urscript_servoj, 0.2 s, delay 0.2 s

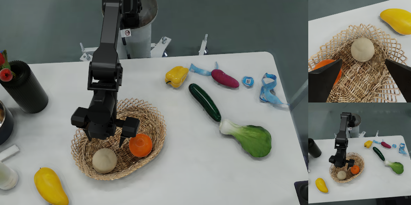R joints -10 134 125 -53 4 7, 558 -110 108, 45 -15 -88, -31 -95 0, 86. Camera 892 -9 968, -46 6 -89, 11 99 1
servoj([-0.1758, 2.3473, 2.1889, -0.9221, 0.0651, 0.1270])
rq_move(0)

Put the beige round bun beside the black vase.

servoj([-0.1788, 2.4180, 2.2317, -0.8895, 0.0645, 0.1238])
